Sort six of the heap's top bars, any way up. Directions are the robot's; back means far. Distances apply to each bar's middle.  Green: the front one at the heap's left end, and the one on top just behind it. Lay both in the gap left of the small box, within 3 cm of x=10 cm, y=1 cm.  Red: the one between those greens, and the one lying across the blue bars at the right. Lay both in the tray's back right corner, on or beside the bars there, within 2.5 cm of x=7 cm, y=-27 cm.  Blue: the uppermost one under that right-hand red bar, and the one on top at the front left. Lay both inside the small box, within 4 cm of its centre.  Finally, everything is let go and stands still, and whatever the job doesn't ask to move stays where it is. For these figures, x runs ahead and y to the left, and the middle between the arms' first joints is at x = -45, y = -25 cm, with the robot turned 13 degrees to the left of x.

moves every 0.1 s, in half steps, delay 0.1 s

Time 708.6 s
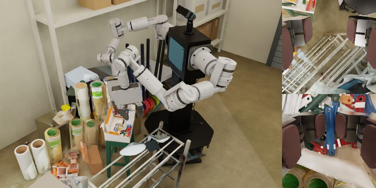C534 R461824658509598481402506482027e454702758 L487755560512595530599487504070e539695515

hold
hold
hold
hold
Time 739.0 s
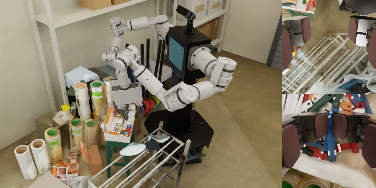C534 R462825656502597475402497481018e453701762 L487755560512595530599487504071e539695515

hold
hold
hold
hold
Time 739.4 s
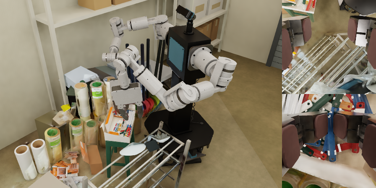C534 R462825656502597475402497481018e453701762 L487755560512595530599487504070e539695515

hold
hold
hold
hold
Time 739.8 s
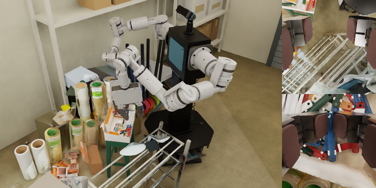C534 R462825656502597475402497481018e453701762 L487755560512595530599487504070e539695515

hold
hold
hold
hold
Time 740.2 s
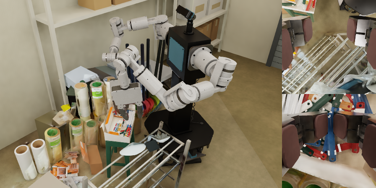C534 R462825656502597475402497481018e453701762 L487755560512595530599487504071e539695515

hold
hold
hold
hold
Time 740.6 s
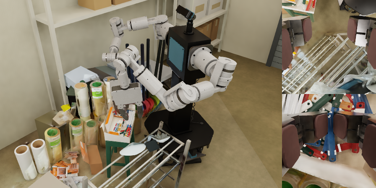C534 R462825656502597475402497481018e453701762 L487755560512595530599487504072e539695515

hold
hold
hold
hold
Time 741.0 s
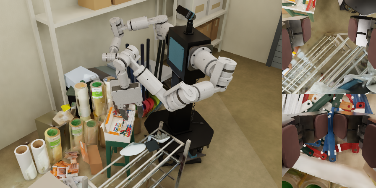C534 R462825656502597475402497481018e453701762 L487755560512595530599487504073e539695515

hold
hold
hold
hold
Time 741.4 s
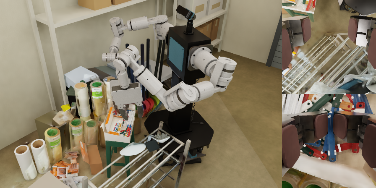C534 R462825656502597475402497481018e453701762 L487755560512595530599487504072e539695515

hold
L500500500500500500505
hold
hold
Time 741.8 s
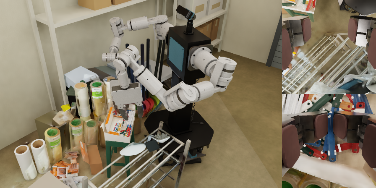C534 R462825656502597475402497481018e453701762 L487755560512595530599487504071e539695515

hold
hold
hold
hold
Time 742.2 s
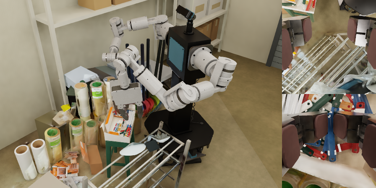C534 R462825656502597475402497481018e453701762 L487755560512595530599487504070e539695515

hold
hold
hold
hold
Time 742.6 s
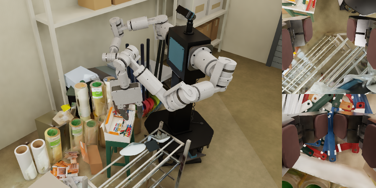C534 R462825656502597475402497481018e453701762 L487755560512595530599487504070e539695515

hold
hold
hold
hold
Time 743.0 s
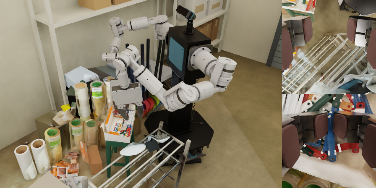C534 R462825656502597475402497481018e453701762 L487755560512595530599487504071e539695515

hold
hold
hold
hold
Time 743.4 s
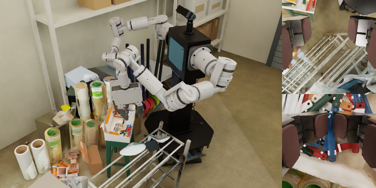C534 R462825656502597475402497481018e453701762 L487755560512595530599487504073e539695515

hold
hold
hold
hold
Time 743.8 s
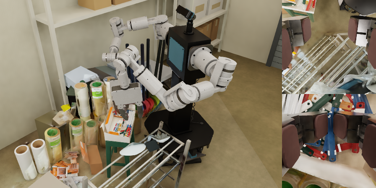C534 R462825656502597475402497481018e453701762 L487755560512595530599487504073e539695515

hold
hold
hold
hold
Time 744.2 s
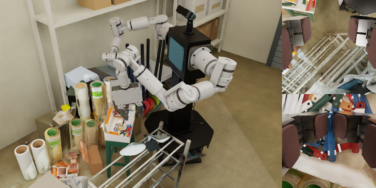C534 R462825656502597475402497481018e453701762 L487755560512595530599487504072e539695515

hold
hold
hold
hold
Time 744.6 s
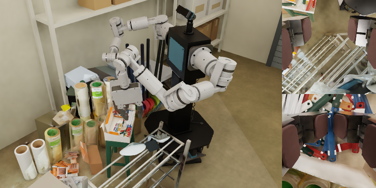C534 R462825656502597475402497481018e453701762 L487755560512595530599487504070e539695515

R499496498
R498492496
R499482487496500500500
R500474482491502500500
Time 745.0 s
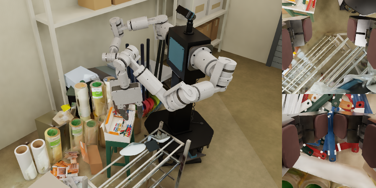C534 R461824656502597475402497481018e453701763 L487755560512595530599487504070e539695515

R497472484492506502500
R496474486495510503500
R498486492496506502500
R499496498
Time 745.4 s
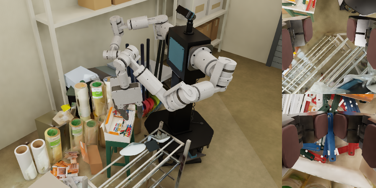C534 R461819652500596471401496486018e453699765 L487755560512595530599487504070e539695515

hold
hold
hold
hold
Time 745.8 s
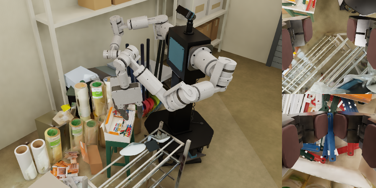C534 R461819652500595470401496486018e453699765 L487755560512595530599487504071e539695515

hold
hold
hold
hold
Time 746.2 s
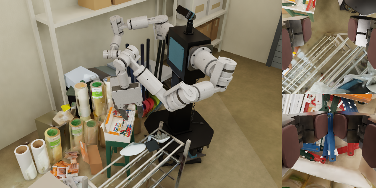C534 R461819652500595470401496486018e453699765 L487755560512595530599487504073e539695515

hold
hold
hold
hold
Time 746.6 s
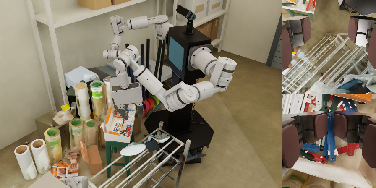C534 R461819652500595470401496486018e453699765 L487755560512595530599487504073e539695515

hold
hold
hold
hold
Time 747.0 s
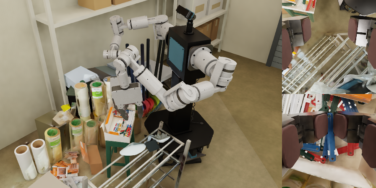C534 R461819652500595470401496486018e453699765 L487755560512595530599487504072e539695515

hold
hold
hold
hold
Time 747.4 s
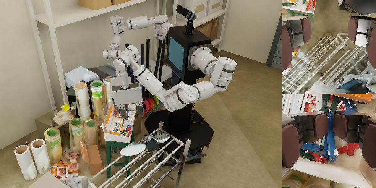C534 R461819652500595470401496486018e453699765 L487755560512595530599487504070e539695515

hold
hold
hold
hold
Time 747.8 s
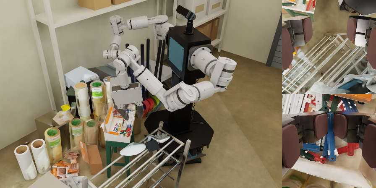C534 R461819652500595470401496486018e453699765 L487755560512595530599487504069e539695515

hold
hold
hold
hold
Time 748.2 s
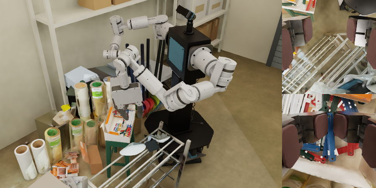C534 R461819652500595470401496486018e453699765 L487755560512595530599487504070e539695515

hold
hold
hold
hold
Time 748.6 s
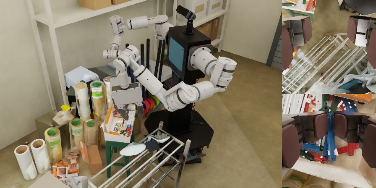C534 R461819652500595470401496486018e453699765 L487755560512595530599487504072e539695515

hold
hold
hold
hold
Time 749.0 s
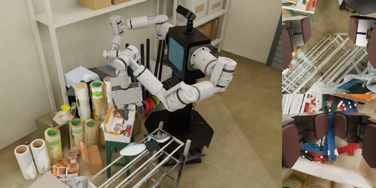C534 R461819652500595470401496486018e453699765 L487755560512595530599487504073e539695515

hold
hold
hold
hold
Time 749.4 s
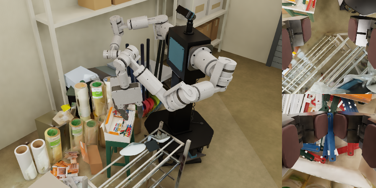C534 R461819652500595470401496486018e453699765 L487755560512595530599487504072e539695515

hold
hold
hold
hold
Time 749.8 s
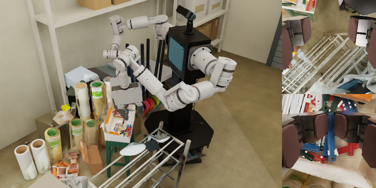C534 R461819652500595470401496486018e453699765 L487755560512595530599487504071e539695515

hold
hold
hold
hold
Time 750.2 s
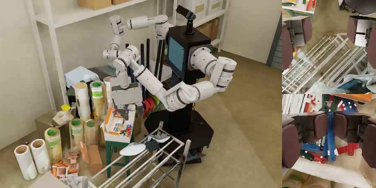C534 R461819652500595470401496486018e453699765 L487755560512595530599487504069e539695515

hold
hold
hold
hold
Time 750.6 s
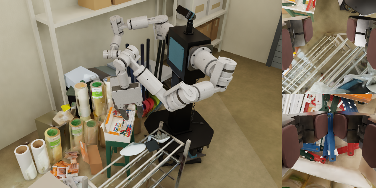C534 R461819652500595470401496486018e453699765 L487755560512595530599487504070e539695515

hold
hold
hold
hold
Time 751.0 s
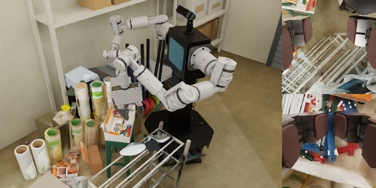C534 R461819652500595470401496486018e453699765 L487755560512595530599487504071e539695515

hold
R496478482498514505500
R492456460495530509500
R491446438499530516500
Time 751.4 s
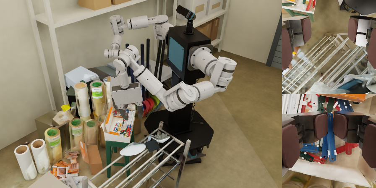C534 R460816650495595469400493495018e453697762 L487755560512595530599487504073e539695515

R488446428501526522500
R491442416502518523500
R493440415507516523500
R493432415510512526500
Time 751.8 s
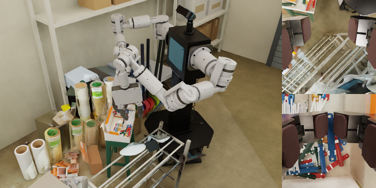C534 R457805636476593474403479514018e456688741 L487755560512595530599487504073e539695515

R497424413510508526500
R501454446505504515500
R506486480
hold
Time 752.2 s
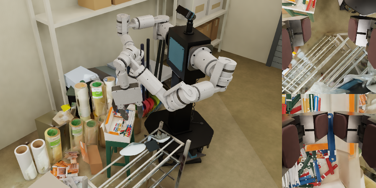C534 R457794622462590480408465517018e466681718 L487755560512595530599487504071e539695515

hold
hold
hold
hold
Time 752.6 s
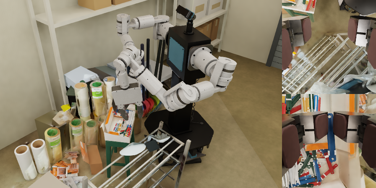C534 R457794622462590480408465517018e466681718 L487755560512595530599487504070e539695515

hold
hold
hold
hold
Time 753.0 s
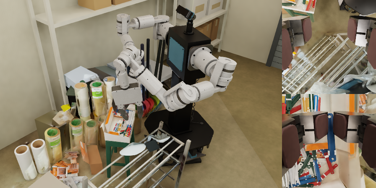C534 R457794622462590480408465517018e466681718 L487755560512595530599487504070e539695515

hold
hold
hold
hold
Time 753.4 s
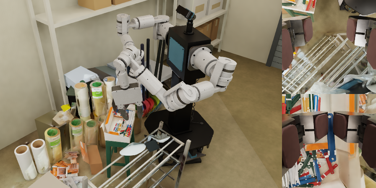C534 R457794622462590480408465517018e466681718 L487755560512595530599487504070e539695515

hold
hold
hold
hold
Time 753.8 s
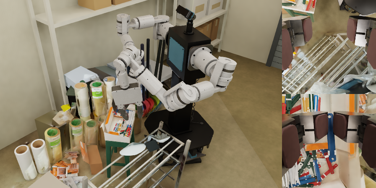C534 R457794622462590480408465517018e466681718 L487755560512595530599487504071e539695515

hold
hold
hold
hold
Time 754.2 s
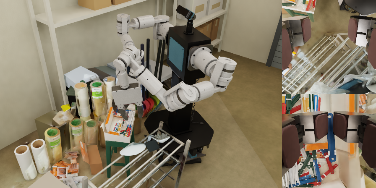C534 R457794622462590480408465517018e466681718 L487755560512595530599487504073e539695515

hold
hold
hold
hold
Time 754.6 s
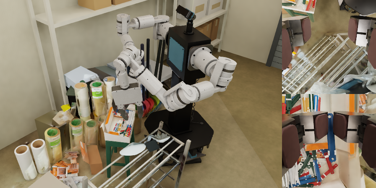C534 R457794622462590480408465517018e466681718 L487755560512595530599487504072e539695515

hold
hold
hold
hold
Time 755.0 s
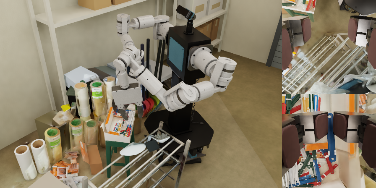C534 R457794622462590480408465517018e466681718 L487755560512595530599487504071e539695515

hold
hold
hold
hold
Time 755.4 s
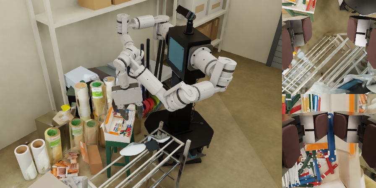C534 R457794622462590480408465517018e466681718 L487755560512595530599487504069e539695515

hold
hold
hold
hold
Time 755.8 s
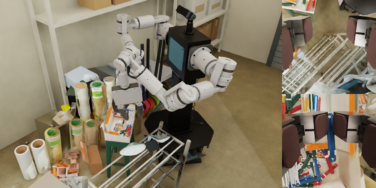C534 R457794622462590480408465517018e466681718 L487755560512595530599487504070e539695515

hold
hold
hold
hold
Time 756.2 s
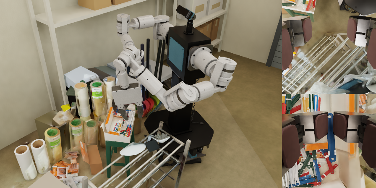C534 R457794622462590480408465517018e466681718 L487755560512595530599487504072e539695515

hold
hold
hold
hold
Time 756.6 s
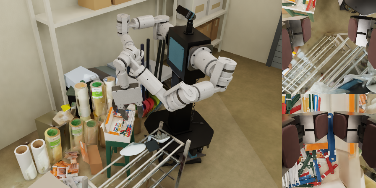C534 R457794622462590480408465517018e466681718 L487755560512595530599487504073e539695515

hold
hold
hold
hold
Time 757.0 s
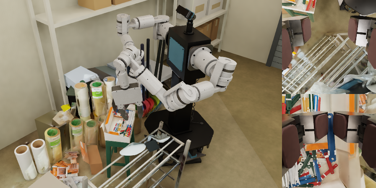C534 R457794622462590480408465517018e466681718 L487755560512595530599487504071e539695515

hold
hold
hold
hold
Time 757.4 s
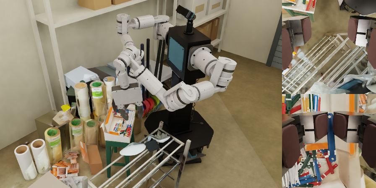C534 R457794622462590480408465517018e466681718 L487755560512595530599487504070e539695515

hold
hold
R497516493e506510489
R490556474504502503500e519534465
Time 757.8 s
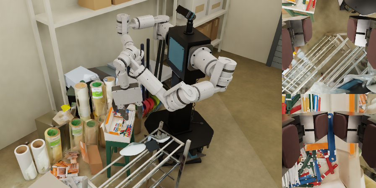C534 R456794622461590480408465518018e467682717 L487755560512595530599487504069e539695515

R488598455504502505500e540562439
R492618446505500506500e550574432
R492606455504500509500e553566438
R502568471503498505500e539544460
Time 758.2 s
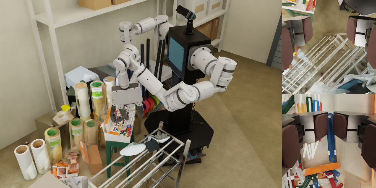C534 R452813614457589483410460518018e473692708 L487755560512595530599487504070e539695515

R504528489e517518483
R504506498
hold
hold
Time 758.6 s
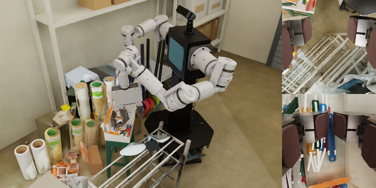C534 R453819611456588484411459517018e477697704 L487755560512595530599487504072e539695515

hold
hold
L500500500500500500505
hold
